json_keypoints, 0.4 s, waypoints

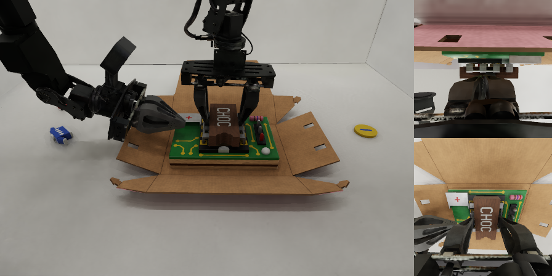R 287 -25 70, 2 3 -100, -2 -100 -4, 52. L 274 65 69, 0 -94 -34, 100 0 -1, 0. Camera -110 -3 320, 80 2 -60, 2 -100 -1
{"right": {"points": [284.6, -28.9, 190.1, 287.4, 11.2, 71.5, 286.2, -60.6, 69.0]}, "left": {"points": [274.2, 178.0, 109.7, 284.1, 65.1, 69.2, 264.1, 65.0, 69.3]}}

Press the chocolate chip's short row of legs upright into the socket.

{"right": {"points": [283.6, -23.0, 184.1, 286.9, 4.3, 64.6, 286.5, -46.1, 63.7]}, "left": {"points": [273.4, 185.8, 114.4, 283.5, 72.7, 74.4, 263.5, 72.6, 74.7]}}
